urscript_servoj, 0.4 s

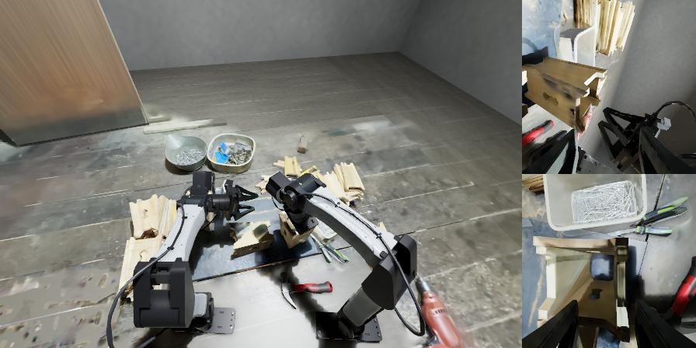R joints 42 94 91 -85 22 103, 259 -79 211, 27 -25 -93, -86 -49 -12, 47. L joints 3 77 57 -31 66 -56, 309 91 236, 30 -90 -32, 34 -21 92, 53. Camera -121 55 862, 67 1 -75, 4 -100 2
servoj([0.7417, 1.6369, 1.5893, -1.4874, 0.3828, 1.8043]) # right
rq_move(134) # right
servoj([0.0440, 1.3524, 0.9956, -0.5419, 1.1475, -0.9785]) # left
rq_move(118) # left

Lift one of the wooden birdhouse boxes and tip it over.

servoj([0.7808, 1.6759, 1.5912, -1.5444, 0.4208, 1.9159]) # right
rq_move(135) # right
servoj([0.1342, 1.3220, 0.9816, -0.3845, 1.2492, -1.2319]) # left
rq_move(120) # left
